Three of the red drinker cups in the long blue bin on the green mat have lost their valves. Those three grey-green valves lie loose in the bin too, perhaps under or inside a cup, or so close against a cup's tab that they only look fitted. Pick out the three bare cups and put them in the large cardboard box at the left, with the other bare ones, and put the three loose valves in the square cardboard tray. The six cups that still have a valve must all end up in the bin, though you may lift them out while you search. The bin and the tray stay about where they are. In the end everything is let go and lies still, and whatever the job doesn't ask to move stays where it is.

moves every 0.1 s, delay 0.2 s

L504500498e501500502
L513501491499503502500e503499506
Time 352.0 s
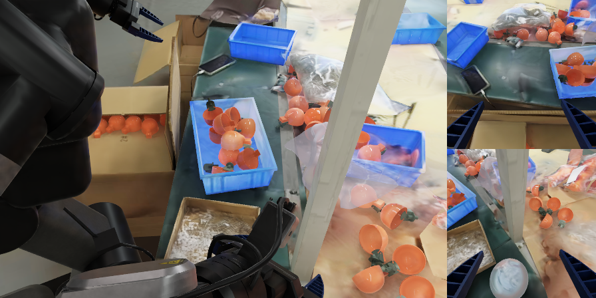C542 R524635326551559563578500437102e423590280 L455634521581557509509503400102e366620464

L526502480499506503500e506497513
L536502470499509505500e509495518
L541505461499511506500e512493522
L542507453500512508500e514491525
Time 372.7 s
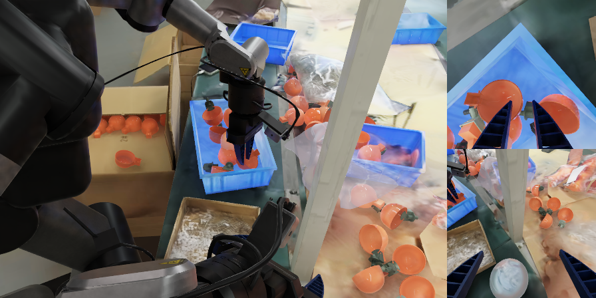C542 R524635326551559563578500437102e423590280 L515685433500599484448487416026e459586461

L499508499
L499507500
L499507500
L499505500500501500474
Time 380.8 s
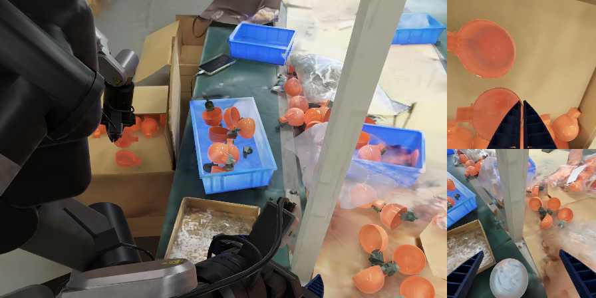C542 R524635326551559563578500437102e423590280 L408719493473596498406474478003e388598496

L499507499
L499505499499501500524
L499502499499501500524
L499501499500500500516
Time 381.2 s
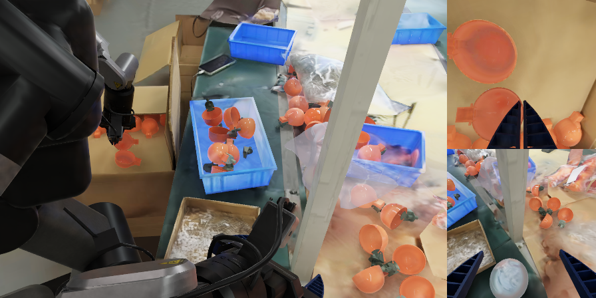C542 R524635326551559563578500437102e423590280 L408721493473596498406473479006e389600495

hold
hold
hold
hold
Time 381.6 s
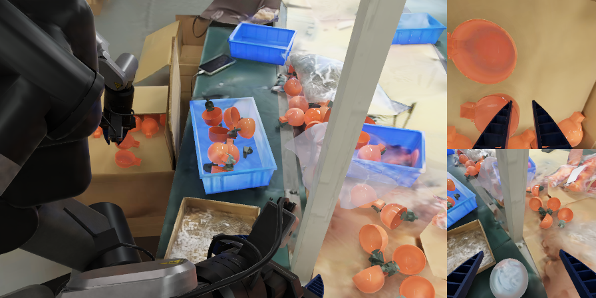C542 R524635326551559563578500437102e423590280 L408722493473596498406474479026e389600495

L501494499
L503488500
L505481503
L508476503
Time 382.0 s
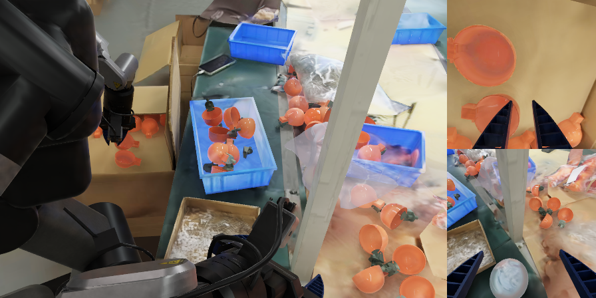C542 R524635326551559563578500437102e423590280 L408720492473596498406473479026e388599495

L511467503500504497493
L513460504499508493493
L516454504498510492500
L518452501498510492500
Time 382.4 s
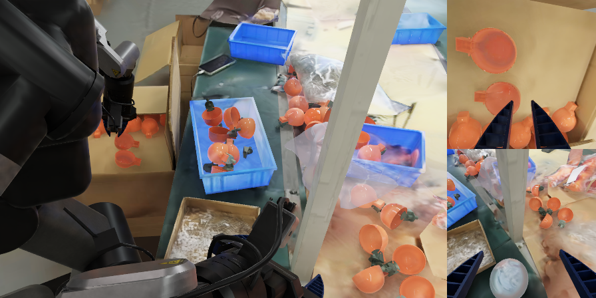C542 R524635326551559563578500437102e423590280 L411709492476597498404476483022e386591499

L526454499499509491500
L531457498499509491500
L534458496498510491500
L535459496498510491500
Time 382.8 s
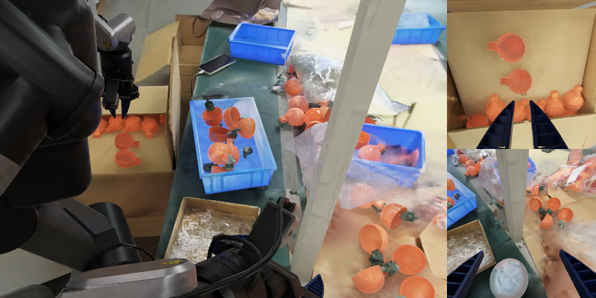C542 R524635326551559563578500437102e423590280 L420690491488599498401487497019e382575503

L535459497499510491500
L535459497499509491500
L535459496499509491500
L536459496499510491500
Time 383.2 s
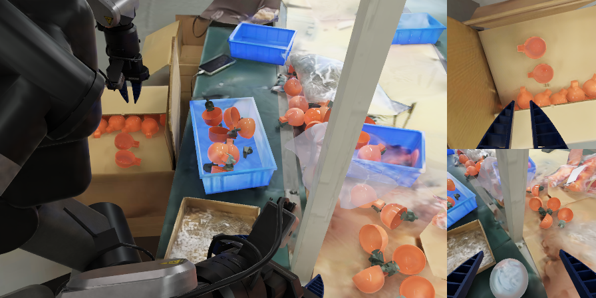C542 R524635326551559563578500437102e423590280 L433674489499600495401500512019e382564504

L536459496499510491500
L535458497499509491500
L520475499500505495500
L506492502
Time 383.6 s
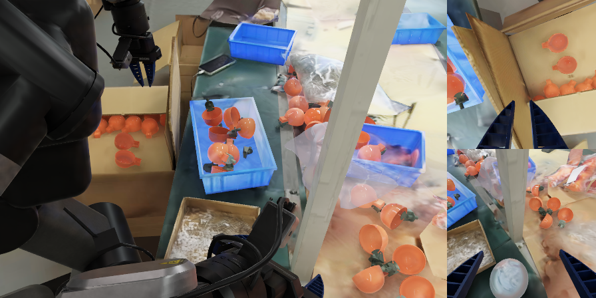C542 R524635326551559563578500437102e423590280 L448657486511599491404513526019e383557503

hold
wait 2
L503500501e502502501
L511503502499499499500e506509502
L522507502497497498500e512517504
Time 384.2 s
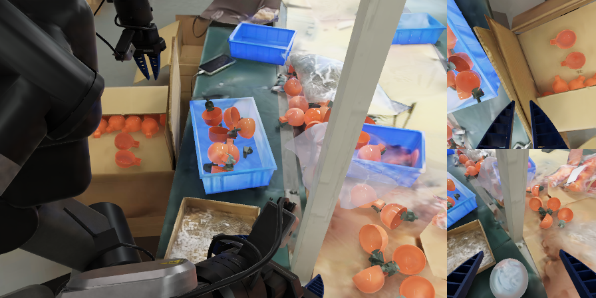C542 R524635326551559563578500437102e423590280 L451653486514599491405516528019e383556503

L532511501497497497500e519524505
L541514499496497497500e527530505
L548517495495496497500e535533503
L553519490496497498500e543534500
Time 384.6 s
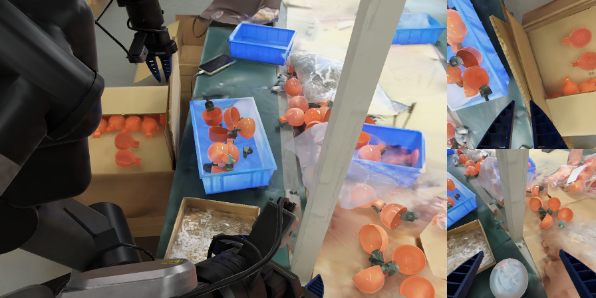C542 R524635326551559563578500437102e423590280 L461657487517598488405519524019e389563505

L556519485497498499500e550532495
L558518478497500500500e555528489
L556517474e559524483
L554515470500502502500e559518478
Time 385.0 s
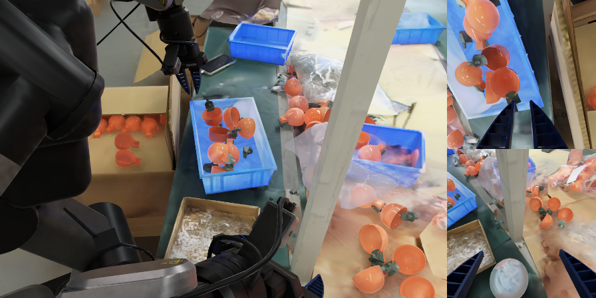C542 R524635326551559563578500437102e423590280 L483665482519597484404522519019e407576503

L550512468502503503500e559513473
L547507467504504502500e555508469
L540504470505504502500e547503468
L533502473505503502500e540500470
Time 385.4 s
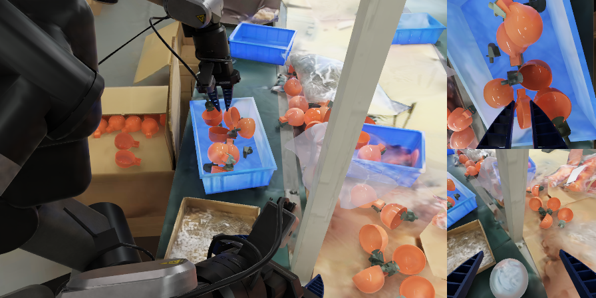C542 R524635326551559563578500437102e423590280 L504671470516597484404519522019e431583494

L526500478505503501500e531498473
L519499484504503500500e522498480
L511499492e512498488
L504500497e505499495
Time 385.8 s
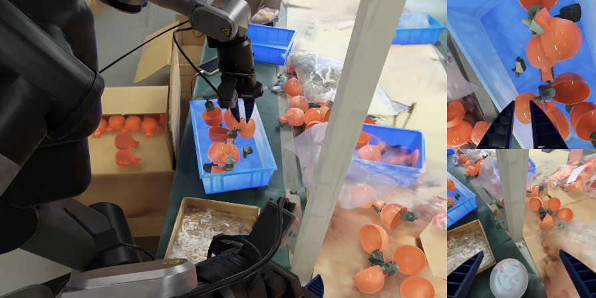C542 R524635326551559563578500437102e423590280 L518672458513599490405516528019e446584483

hold
hold
hold
hold
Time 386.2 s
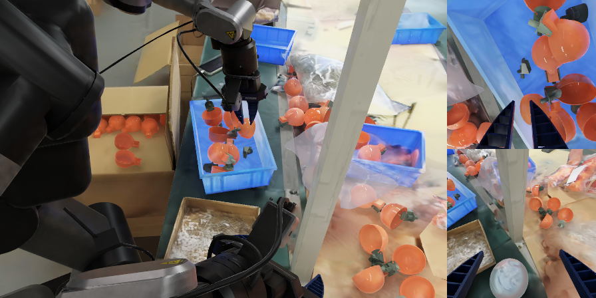C542 R524635326551559563578500437102e423590280 L518672458513599491405515529019e448584480

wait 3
L501505500
L502510499
L501514499
L500515499
L500514499
L500514499
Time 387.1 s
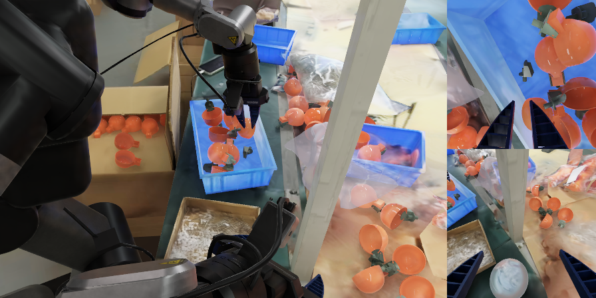C542 R524635326551559563578500437102e423590280 L520675457514599491405516528019e449585478

L501514500500501501500
L500515500
L500514498
L500514499
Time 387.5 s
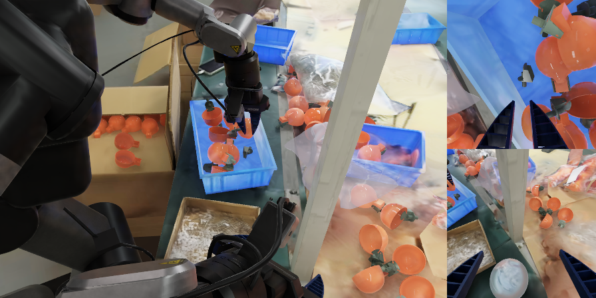C542 R524635326551559563578500437102e423590280 L520681457513599491406515529019e450588475

L501514499
L500514499
L500514499
L500515499
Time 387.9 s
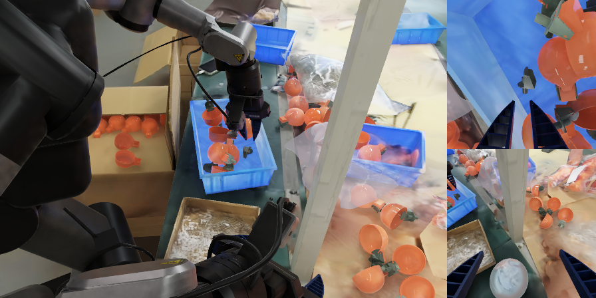C542 R524635326551559563578500437102e423590280 L521687456513599491406515529019e452592471

L500514498
L499512498
L499509499
L500508500
